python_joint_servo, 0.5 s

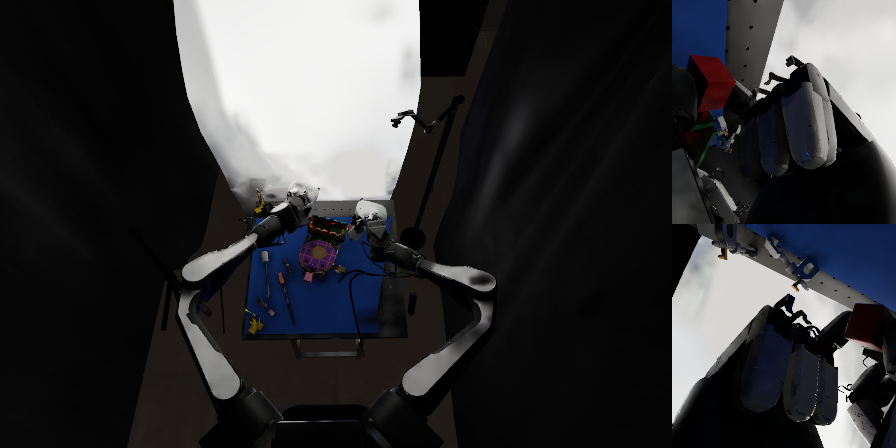R joints -18 -75 70 101 43 -127, 540 -77 82, 23 81 -55, -95 31 7, 18, tips 47 96 65, 49 51 71, 27 75 4, 40 74 -11, 54 71 -26. L joints 10 -89 95 51 28 15, 589 78 78, -15 -40 -91, 96 -29 -3, 19, tips 31 -97 70, 28 -54 73, 13 -73 13, 26 -76 -3, 41 -77 -15. Camera -139 -24 1206, 53 0 -85, 0 -100 0
right.servo_j([-0.311, -1.303, 1.220, 1.761, 0.755, -2.218])
right.gripper.move(0.018)
right.move_thumb(0.047, 0.096, 0.065)
right.move_index(0.049, 0.051, 0.071)
right.move_middle(0.027, 0.075, 0.004)
right.move_ring(0.040, 0.074, -0.011)
right.move_little(0.054, 0.071, -0.026)
left.servo_j([0.179, -1.554, 1.653, 0.882, 0.496, 0.260])
left.gripper.move(0.019)
left.move_thumb(0.031, -0.097, 0.070)
left.move_index(0.028, -0.054, 0.073)
left.move_middle(0.013, -0.073, 0.013)
left.move_ring(0.026, -0.076, -0.003)
left.move_little(0.041, -0.077, -0.015)

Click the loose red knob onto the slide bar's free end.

right.servo_j([-0.320, -1.282, 1.219, 1.739, 0.718, -2.200])
right.gripper.move(0.035)
right.move_thumb(0.047, 0.101, 0.066)
right.move_index(0.049, 0.048, 0.071)
left.servo_j([0.179, -1.546, 1.652, 0.869, 0.486, 0.273])
left.gripper.move(0.000)
left.move_index(0.028, -0.053, 0.073)
